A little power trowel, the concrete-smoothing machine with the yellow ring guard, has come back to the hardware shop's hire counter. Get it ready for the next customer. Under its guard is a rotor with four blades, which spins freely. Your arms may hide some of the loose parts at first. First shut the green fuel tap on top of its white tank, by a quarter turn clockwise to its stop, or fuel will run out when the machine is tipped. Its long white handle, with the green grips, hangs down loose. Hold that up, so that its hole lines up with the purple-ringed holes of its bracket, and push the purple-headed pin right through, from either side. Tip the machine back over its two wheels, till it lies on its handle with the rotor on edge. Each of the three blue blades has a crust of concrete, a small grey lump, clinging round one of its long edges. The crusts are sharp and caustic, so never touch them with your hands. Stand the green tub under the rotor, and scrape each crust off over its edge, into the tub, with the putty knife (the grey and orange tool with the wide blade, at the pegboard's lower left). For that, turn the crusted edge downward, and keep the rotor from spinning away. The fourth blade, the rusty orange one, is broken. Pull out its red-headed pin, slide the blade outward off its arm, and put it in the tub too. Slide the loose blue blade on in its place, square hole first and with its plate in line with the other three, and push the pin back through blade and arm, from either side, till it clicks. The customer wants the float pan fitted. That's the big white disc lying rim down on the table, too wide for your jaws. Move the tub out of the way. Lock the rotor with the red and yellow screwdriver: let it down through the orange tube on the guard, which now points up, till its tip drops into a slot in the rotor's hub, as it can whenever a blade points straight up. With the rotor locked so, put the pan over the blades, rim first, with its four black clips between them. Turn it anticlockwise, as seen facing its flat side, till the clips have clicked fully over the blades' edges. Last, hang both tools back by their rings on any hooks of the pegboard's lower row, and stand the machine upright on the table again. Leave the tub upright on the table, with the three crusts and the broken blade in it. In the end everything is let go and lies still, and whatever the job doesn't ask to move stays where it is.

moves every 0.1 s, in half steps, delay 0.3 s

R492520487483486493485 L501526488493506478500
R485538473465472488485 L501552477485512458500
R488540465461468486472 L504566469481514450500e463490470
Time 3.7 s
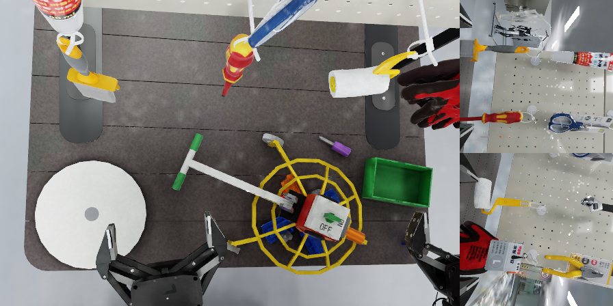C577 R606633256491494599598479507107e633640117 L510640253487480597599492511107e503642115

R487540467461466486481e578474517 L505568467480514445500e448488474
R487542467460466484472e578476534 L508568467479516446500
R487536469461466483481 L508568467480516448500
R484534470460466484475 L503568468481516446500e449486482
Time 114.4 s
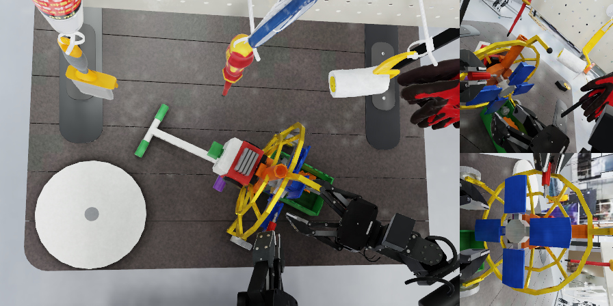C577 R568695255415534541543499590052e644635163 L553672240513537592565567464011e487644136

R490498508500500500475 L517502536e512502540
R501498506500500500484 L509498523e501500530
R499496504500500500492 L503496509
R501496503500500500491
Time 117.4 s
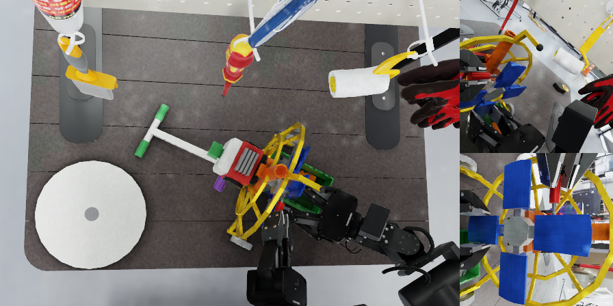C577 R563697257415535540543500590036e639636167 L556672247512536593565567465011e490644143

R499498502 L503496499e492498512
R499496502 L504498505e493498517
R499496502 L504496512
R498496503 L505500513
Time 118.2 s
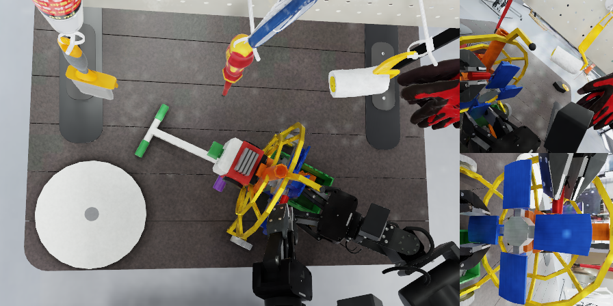C577 R563697257415535540543500590036e639636167 L558671250512538592565567464011e491644148

R499496502 L505502513e497496525
R499498502 L502500508
R499496502 L499500504
R497496501 L500500500
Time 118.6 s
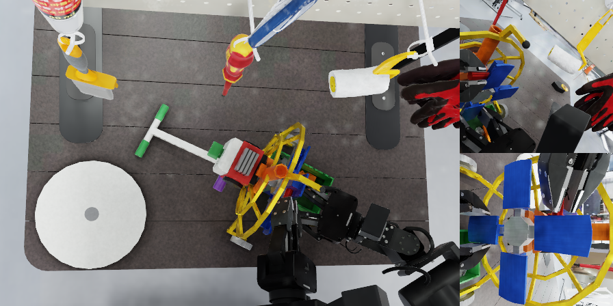C577 R563697257415535540543500590036e639636167 L559671252512538592565567464011e492644150

R497496501
R497498501
R497498501
R497496501 L500500500500500500514
R497496501 L500500500500500500511
R497498501 L500500500500500500508
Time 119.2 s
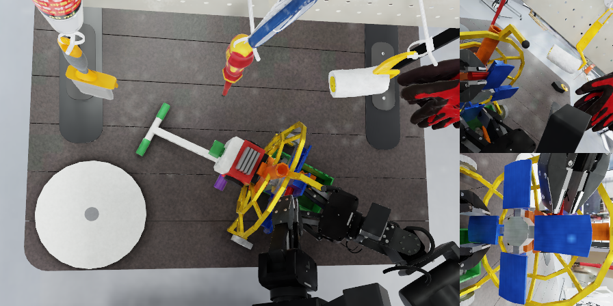C577 R563697257416535541543500590037e639636167 L560671253512538592565567464011e491644152

R497498501
R497496501
R497496501
R497498501
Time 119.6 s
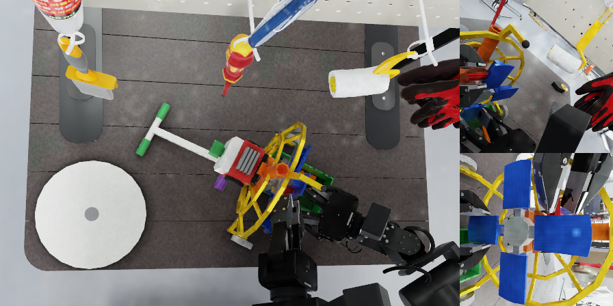C577 R563697257416535541543500590036e639636167 L560671253512538592565567464021e491644151

R497498501
R497496501 L493500475
R497496501 L488500450
R497498501 L493504461
R497498501 L500502486
R497496501
R497496501
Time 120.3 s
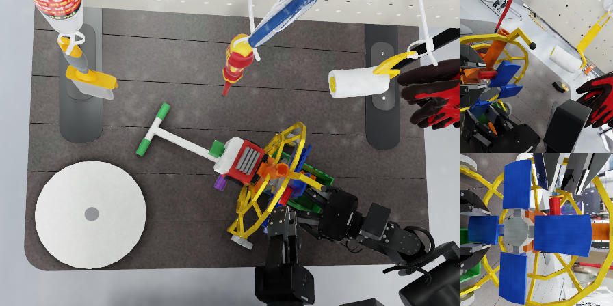C577 R563697257416535541543500590036e639636167 L558671247512538592565567464021e489644148

R497498501
R497498501
R497498501
R497496501
R497496501
R497498501
R497498501
R497498501
R497496501
R497496501
R497498501
R497498501
R497498501
R497498501
R497498501
R497498501
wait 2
R497498501502500501517 L491498467501504481500
R497498501502500501517 L483496437502506462500
R502502501500500500512 L465504420498508450500
R509506501 L459502418499510441500
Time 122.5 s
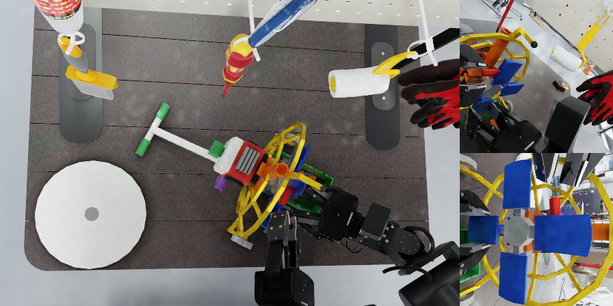C577 R563697257415535540543499590038e639636167 L558670245514537592567565464021e487643145

R528496490 L436512449500510440528
R528496490 L448516481501504464528
R543498483 L436518497501504464518
R528498488 L463506497501506467500
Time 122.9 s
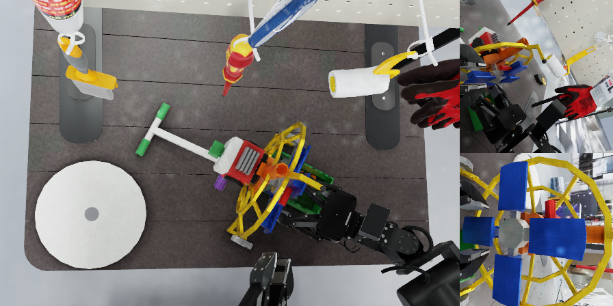C577 R563695257414533540542499591052e640636166 L553669229538524590585529457030e470638127

R552506492490504483520 L446520504500502476500
R566506492483502469520 L454508503500506461500
R584506497480502455539 L458514505500502478500
R581510502477502448530 L482510505
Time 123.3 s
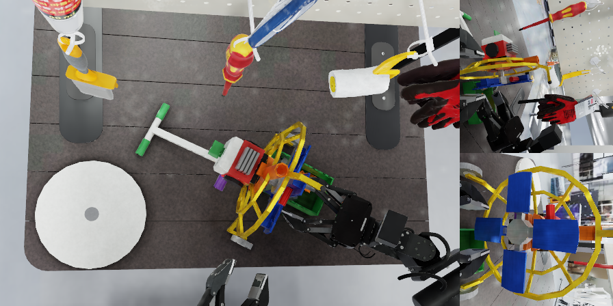C577 R569695255417539539543500590058e647633164 L544670228545513588588508453048e463633122

R569504506480500455518
R557502505484500463500
R532502503493500478500
R513500502499500494500
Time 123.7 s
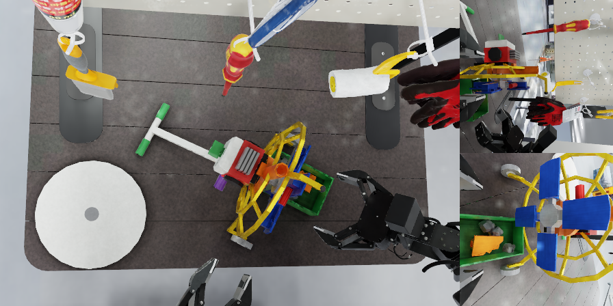C577 R584698254433567532544500590096e656627166 L539672229547509588588500452048e462632122

R509506497
R509506497
R509506497
R508506498
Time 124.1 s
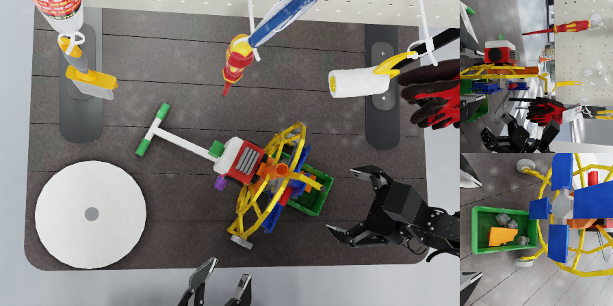C577 R588697255441576529543499590098e658624170 L539672229547509588588500453048e462633122

R508506498
R509506497
R509506497
R508506498
R508506498
R509506497
R508506498
R508506498
R509506497
R508506498
R508506498
R508506498
R507504497
R507504497
R507504497
R507504497
R506504499
R506504499
R504504498
R496524502499500497500
R488544504
R481550506
R482548509498500496500
R482540512
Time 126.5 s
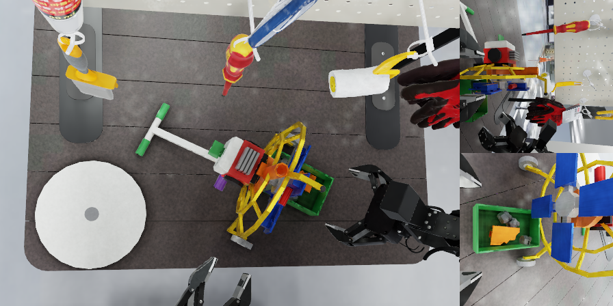C577 R588700255442576528543499590098e656625170 L539672229547508588588500453048e463633122

R480534511
R494520505500502500466
R502508501500502500466
R507504500498502499476
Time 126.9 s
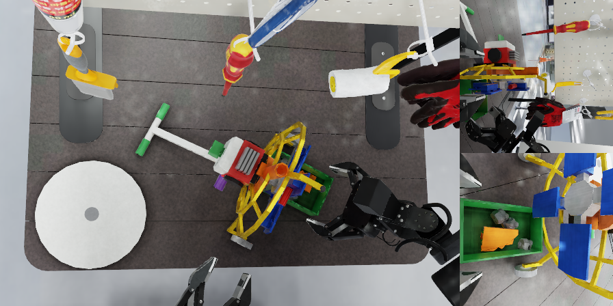C577 R583709257443577528542499591098e649628173 L539672229547508588588500453048e463633122

R508506498498500499489
R508506498498500499489
R508506498499502497489
R507506497
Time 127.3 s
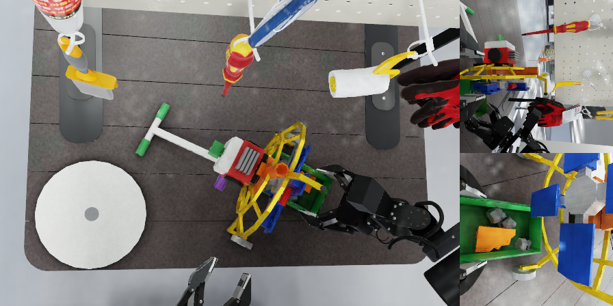C577 R582710258442577527542499591076e647628174 L539672229547508588588500453048e463633122

R506504499
R507506497
R507506497
R507506497
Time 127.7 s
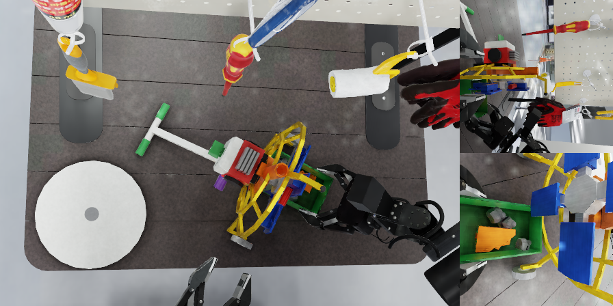C577 R582710258442577528542499591076e648628174 L539672229547508588588500453048e463633122

R507506497
R507506497
R506504499
R506504499
R504504498
R504504498
R504504498
R504504498
R504504498
R526504487
R549502478
R564500474498504499490
R567498473499508502490
R587490475499516502490
R609484476500526500490
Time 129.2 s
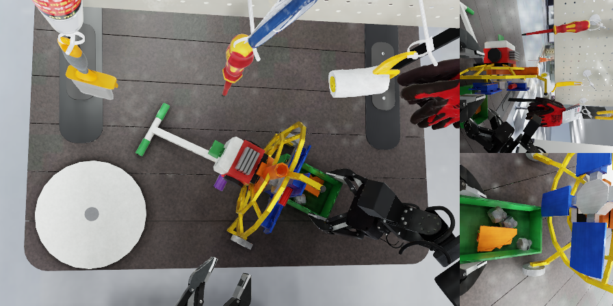C577 R588710256443577528543499590076e652627171 L539672229547508588588500453048e463633122

R615486474502526501490
R609490468501522503490
R589496474500518500490
R567496480502514501490
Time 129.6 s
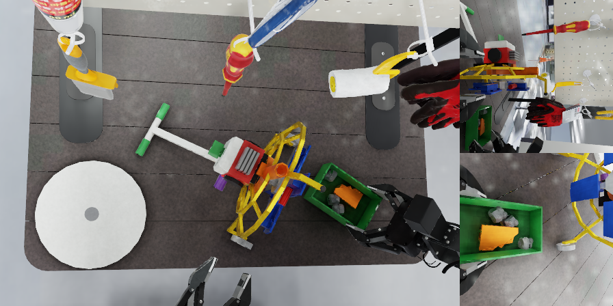C577 R611709249448578536557499582076e664622160 L539672229547508588588500453048e463633122

R540502491502506504490
R534510499
R517504504502502501521
R509504501500502500521
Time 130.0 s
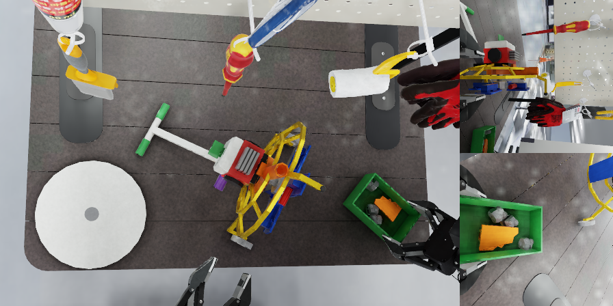C577 R625709244452578541565499576076e671618153 L539672229547508588588500453048e463633122

R498498503500500500516
R497494505
R495492507
R495492507
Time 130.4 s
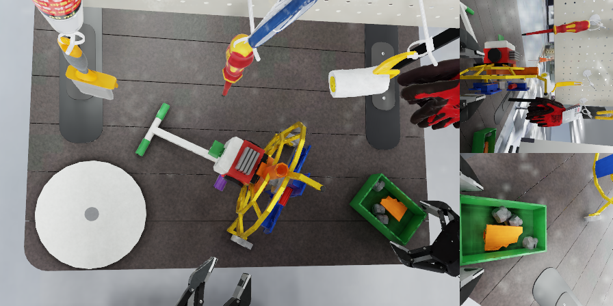C577 R629711244453578541565499576094e671618152 L539672229547508588588500453048e463633122

R495494507
R495494507
R495492507
R495492507
R495494507
R497494508
R497494508
R495492507
R494492505
R494494505
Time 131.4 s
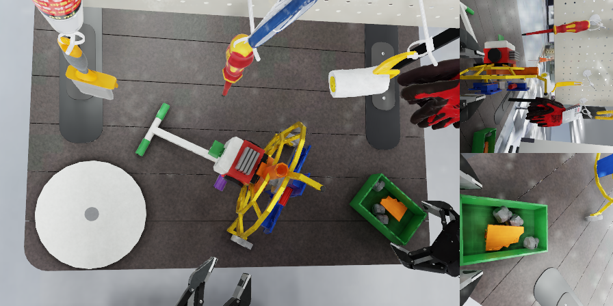C577 R629711244453578541565499576096e671618152 L539672229547508588588500453048e463633122

R497494505
R497494505
R497494505
R497494505
R497494505
R497494505
R497496505
R499496504
R499496504
R498498503
R499498504
R499498504
R499498502
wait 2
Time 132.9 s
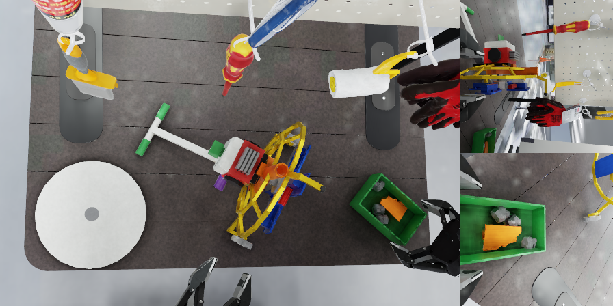C577 R629710244452578542565499576096e672617152 L539672229547508588588500453048e463633122

hold
R504466498
R509436494
R490406500506504502494
R462394506511506505494
R434390511515508510485
R424392518518510510488
R415392517519510511482
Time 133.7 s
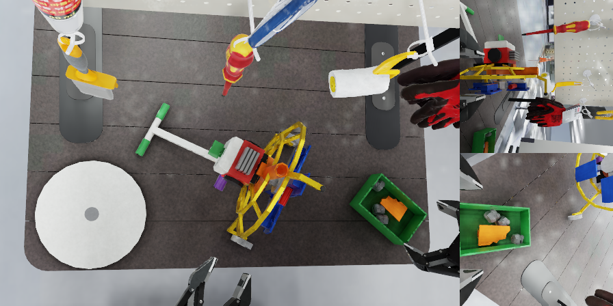C577 R627696244453576545567498574093e677611150 L539672229547508588588500453048e463633122

R416390520519510511488
R416392520516510511482
R414388523518512512488e475538507
R414386526521512512490e467548513
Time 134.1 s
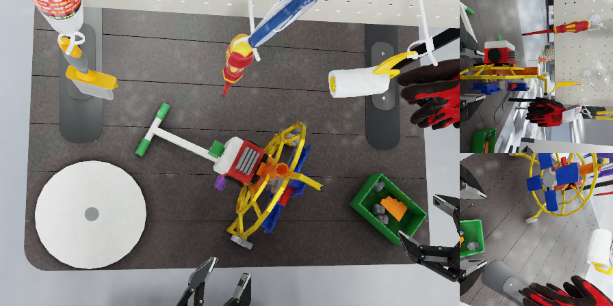C577 R612673248452566558574494567074e679607148 L539672229547508588588500453048e463633122

R414386523521512512500
R410396528521512512500
R407406533523512513500
R402430537520510514500
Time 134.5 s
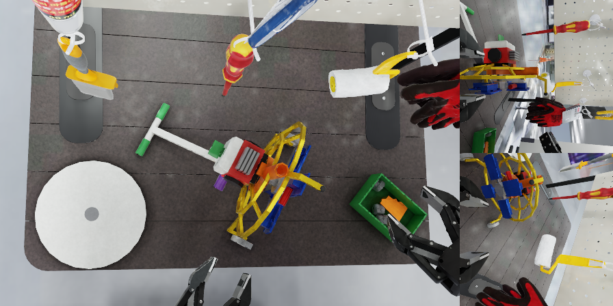C577 R593649253455553572581491557057e672616152 L539672229547508588588500453048e463633122

R398442542520510514500
R396462550520512514500
R390476553520512514500
R388490554518512512500
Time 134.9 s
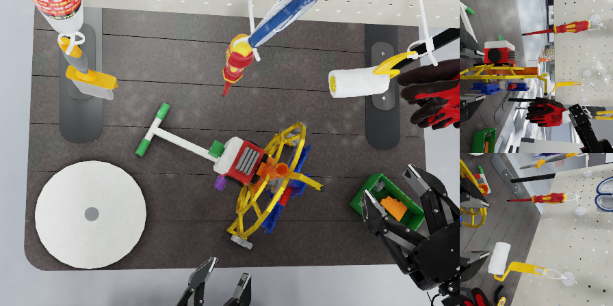C577 R577634260458538582587490549057e660626160 L539672229547508588588500453048e463633122

R387494555519514511500
R392496554518512510500
R396498550516510511500
R424498540513510509500
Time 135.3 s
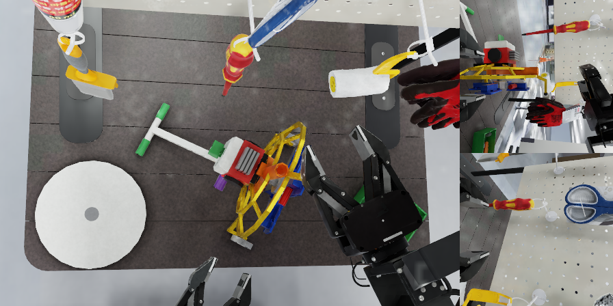C577 R554628274467518592593492535057e636635170 L539672229547508588588500453048e463633122

R440502527508506506500
R473500515e480490522
R488502504e501490516
hold
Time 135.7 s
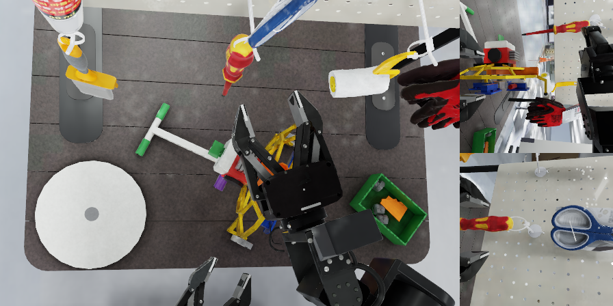C577 R539627282472507596596495529057e620636175 L539672229547508588588500453048e463633122

hold
hold
hold
hold
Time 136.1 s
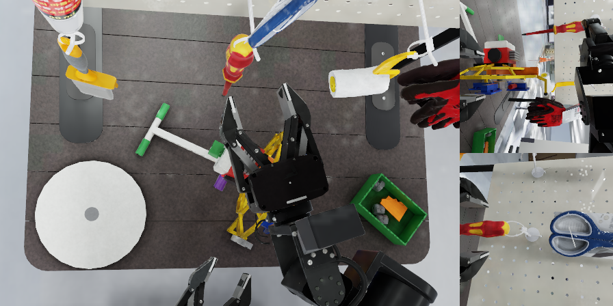C577 R536627283472506596596496528057e618635178 L539672229547508588588500453048e463633122

hold
R491502523
R484502547
R484498552
R489496551e488468545
R491498545e495466545
R489498541
R492500522501498498460
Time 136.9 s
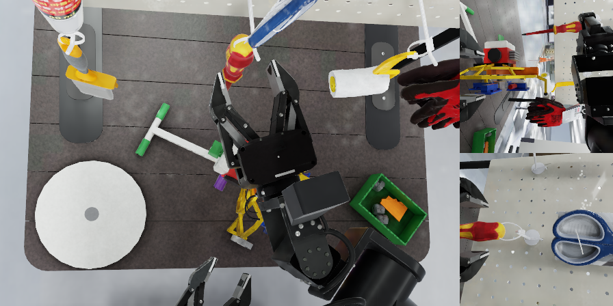C577 R533628292472507596596497528057e613631183 L539672229547508588588500453048e463633122

R494498505501498498460
R500500500500500500467
R500500500500500500481
R500500500500500500481
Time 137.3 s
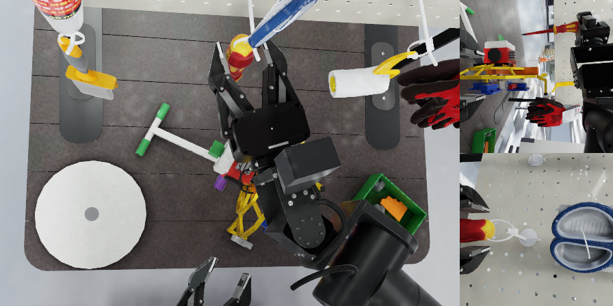C577 R532628297472506596596495528030e612628188 L539672229547508588588500453048e463633122

R498500499500500500481
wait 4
R499492497
R500482493
R500480483
R503486475e528492509
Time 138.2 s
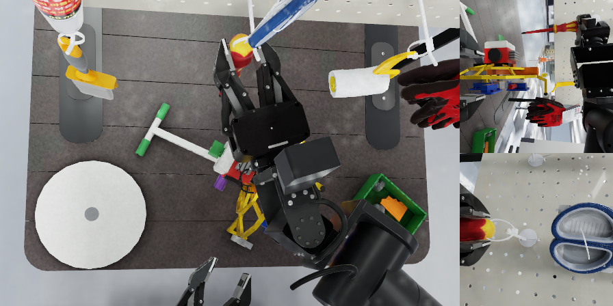C577 R532628297472506596596495528030e613627188 L539672229547508588588500453048e463633122

R501490467e533492508
R499484463
R499480456502490501490
R507488451500484500490
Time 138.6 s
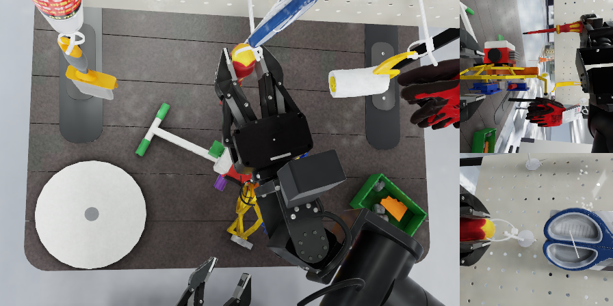C577 R532626292473507596596495528030e617627188 L539672229547508588588500453048e463633122

R522476457501464503490
R530460460501444506490
R549450471504442505490e620456498
R545444473504442505490
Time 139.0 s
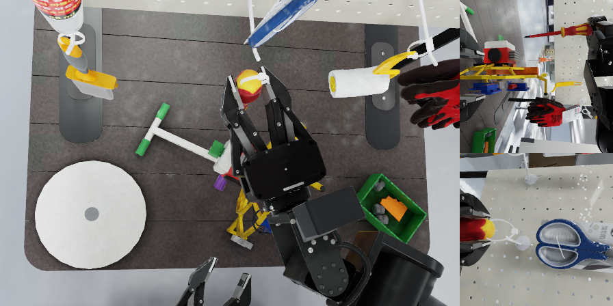C577 R532622284462506592592496538030e625627187 L539672229547508588588500453048e463633122

R545446473504444505490
R544446472504444505490
R548462472503458502490
R550476474503472502490
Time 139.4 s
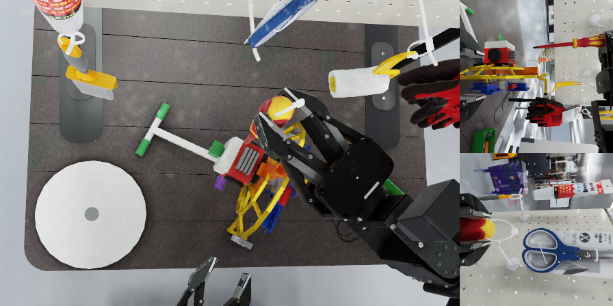C577 R538614275425504566566499575030e647619186 L539672229547508588588500453048e463633122

R542494468502486501490
R539504468
R520504478
R507498493
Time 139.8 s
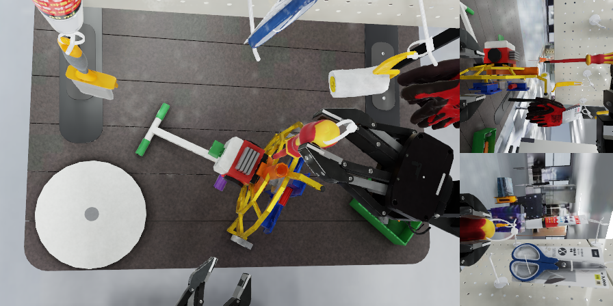C577 R548608268409501541541499591030e658613184 L539672229547508588588500453048e463633122

R501494498
R502496501e496508495
R502496501
R501496498
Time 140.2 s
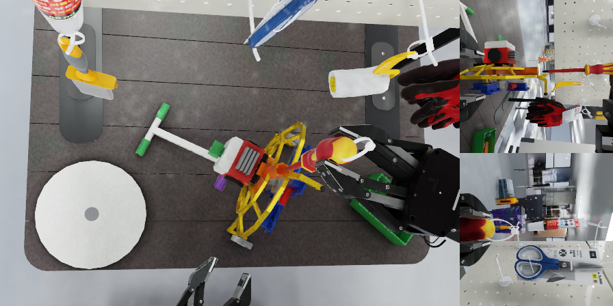C577 R550609265409501541541499591030e661612181 L539672229547508588588500453048e463633122

R501496498
R499496497
R501494498
R500496500
